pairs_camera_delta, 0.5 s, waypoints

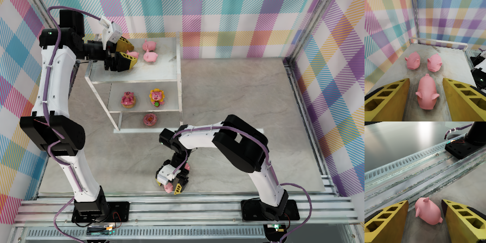R -53 250 821, -36 92 17, -87 -40 28, 60. L -164 -221 705, 89 -5 45, 29 82 -49, 58. Camera 854, -1 -50 -87

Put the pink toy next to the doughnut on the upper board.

R: position x=-6 y=+0 z=+4 rotation rx=-0.2 ry=-0.6 rz=+1.1 grip=-25 | L: position x=-41 y=-3 z=-37 rotation rx=+0.4 ry=+0.9 rz=-7.0 grip=+1
